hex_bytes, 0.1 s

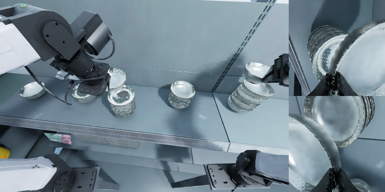R 461 284 319, 9 88 46, -21 47 -86, 9. L -134 305 285, 8 93 36, 23 -37 90, 11. Camera 527, 1 77 64, 100 -2 0

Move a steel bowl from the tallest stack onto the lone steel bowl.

7548217E68027CF7A7FFF8A68027FB7F98157BDFFF
